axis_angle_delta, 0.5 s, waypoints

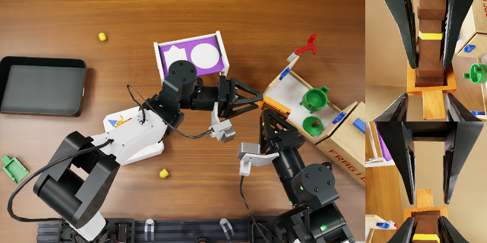R 244 -168 249, 95 28 -12, 15 -6 99, 25. L 284 -144 248, -6 -100 -6, -12 6 -99, 36. Camera 29 22 903, 30 0 -95, -1 -100 0

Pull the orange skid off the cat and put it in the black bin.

right rotation: 0.02 -0.06 -1.00 0.2; gripper: 0.7
left gripper: 2.5
